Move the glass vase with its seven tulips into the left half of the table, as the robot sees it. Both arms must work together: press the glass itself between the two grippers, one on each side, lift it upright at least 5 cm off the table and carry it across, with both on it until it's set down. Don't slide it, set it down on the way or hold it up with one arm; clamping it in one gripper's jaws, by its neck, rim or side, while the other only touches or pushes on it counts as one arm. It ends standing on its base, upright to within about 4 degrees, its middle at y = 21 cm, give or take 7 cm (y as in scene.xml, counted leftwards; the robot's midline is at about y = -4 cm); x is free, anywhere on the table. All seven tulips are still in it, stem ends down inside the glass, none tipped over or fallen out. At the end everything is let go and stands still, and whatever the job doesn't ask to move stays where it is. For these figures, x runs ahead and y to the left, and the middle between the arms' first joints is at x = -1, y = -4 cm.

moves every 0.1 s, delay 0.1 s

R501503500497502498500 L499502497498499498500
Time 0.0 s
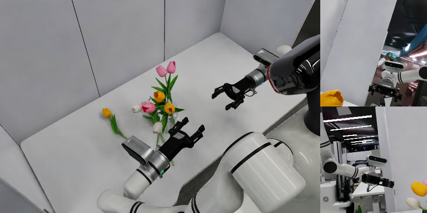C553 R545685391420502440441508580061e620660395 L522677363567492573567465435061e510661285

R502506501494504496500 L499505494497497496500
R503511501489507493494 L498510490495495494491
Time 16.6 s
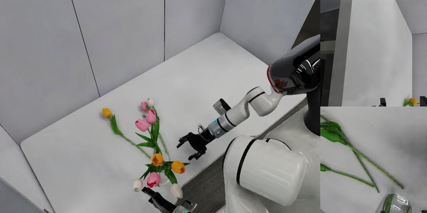C553 R517731367435574484568548445059e617655403 L483740329432545557465411529059e529655260

R508498504 L500498492e506496494
R506499503 L500498495e507497495
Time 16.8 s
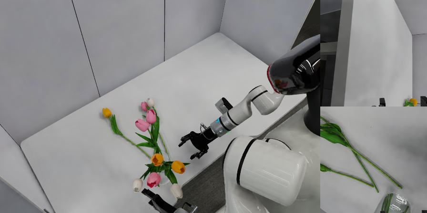C553 R519730368435574484568548445060e619654404 L483740327432545557465411529060e529655259

R505499503 L500499495
R505498502 L500499496
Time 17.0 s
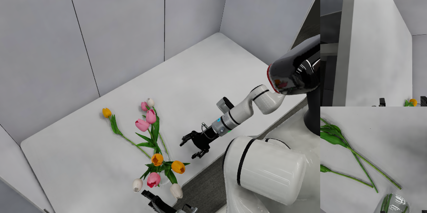C553 R520730368435574484568548445060e620654404 L483740326432545557465411529060e530654258

R506498502 L499498494
R506499502 L499498493
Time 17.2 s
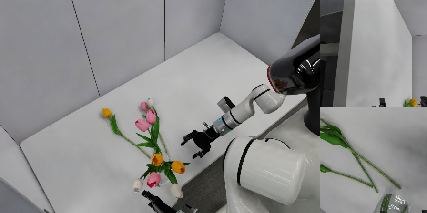C553 R521729368435574484568548445060e621654405 L483739326432545557465411529060e530654258

R505500502e508503497 L500499495
R502500501e506503496
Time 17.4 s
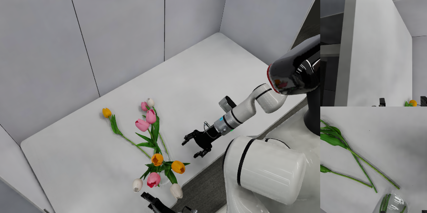C553 R522729369435574484569548445060e622654405 L483739324432545557465411529060e530654257

hold
R500499498
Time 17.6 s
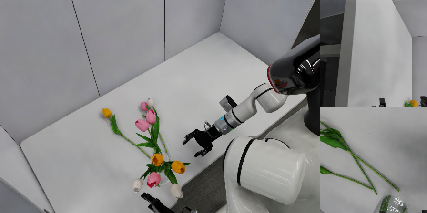C553 R522729369435575485568548445060e623655404 L483739324432545557465411529060e530653257

hold
hold
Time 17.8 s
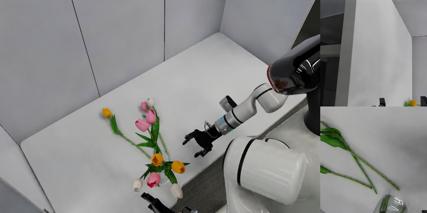C553 R522729369435575484568548445060e623655404 L483739324432545557465411529060e530653257

hold
hold
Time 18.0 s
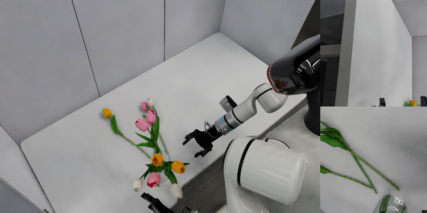C553 R522729369435575484568548445060e623655404 L483739324432545557465411529060e530653257

hold
hold
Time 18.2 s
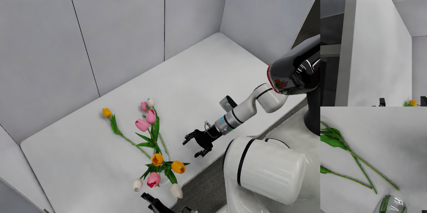C553 R522729369435575484568548445060e623655404 L483739324432545557465411529060e530653257

hold
hold
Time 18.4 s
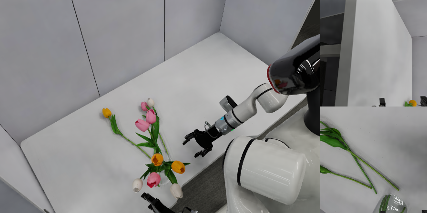C553 R522729369435575484568548445060e623655404 L483739324432545557465411529060e530653257

hold
hold
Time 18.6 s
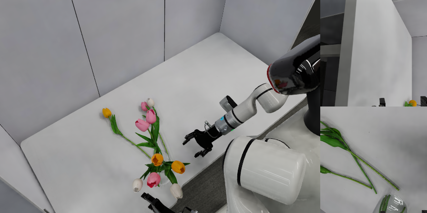C553 R522729369435575484568548445060e623655404 L483739324432545557465411529060e530653257

hold
hold
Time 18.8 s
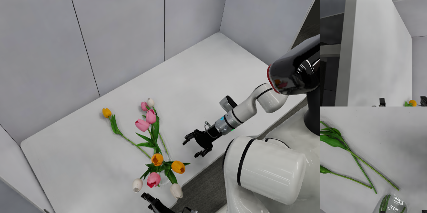C553 R522729369435575484568548445060e623655404 L483739324432545557465411529060e530653257

hold
hold
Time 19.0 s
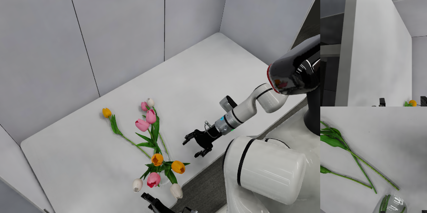C553 R522729369435575484568548445060e623655404 L483739324432545557465411529060e530653257

done
